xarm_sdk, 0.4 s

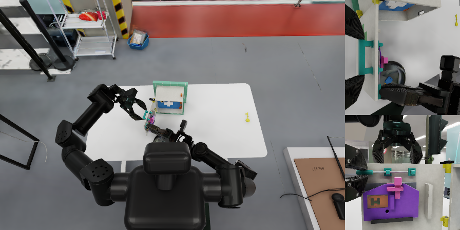R 397 131 180, 47 88 -10, -2 -10 -99, 8. L 477 158 179, -17 -63 -76, -97 24 3, 63. Camera -122 -30 1256, 49 1 -87, 1 -100 -1
right.set_servo_cartesian([397.1, 131.1, 180.2, -95.7, -1.9, -28.0])
right.set_gripper_position(76)
left.set_servo_cartesian([477.2, 157.9, 179.1, 177.9, -40.5, -102.3])
left.set_gripper_position(571)

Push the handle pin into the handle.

right.set_servo_cartesian([407.1, 128.4, 177.6, -85.8, 0.9, -28.5])
right.set_gripper_position(13)
left.set_servo_cartesian([477.3, 157.8, 179.3, 177.9, -40.5, -102.2])
left.set_gripper_position(200)
